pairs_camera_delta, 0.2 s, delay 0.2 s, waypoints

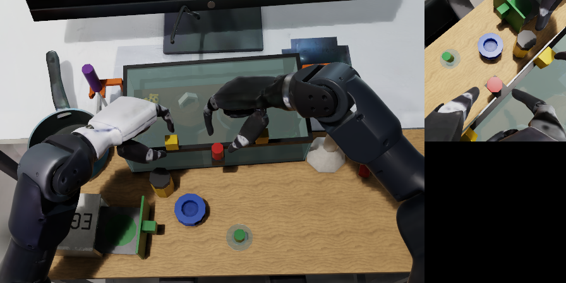R 16 -3 790, -29 70 65, -75 -59 30, 38, tips 16 90 172, 17 143 187, 0 93 117, -19 97 120, -36 103 117. L -79 -1 788, 57 37 73, 32 -92 22, 35, tips -4 91 164, -3 145 176, 10 97 112, 24 100 112, 41 104 109. Camera 874, -4 -40 -91

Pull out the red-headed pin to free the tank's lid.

R: position x=+0 y=+0 z=+0 rotation rx=+0.0 ry=-0.1 rz=+0.5 grip=+6 thumb thumb_x=+0 thumb_y=+1 thumb_z=+0 index index_x=+0 index_y=+0 index_z=+0 middle middle_x=+0 middle_y=+0 middle_z=+0 | L: position x=+0 y=-8 z=+8 rotation rx=-7.8 ry=+2.6 rz=-2.6 grip=+6 thumb thumb_x=+0 thumb_y=+1 thumb_z=+0 index index_x=+0 index_y=-1 index_z=+0
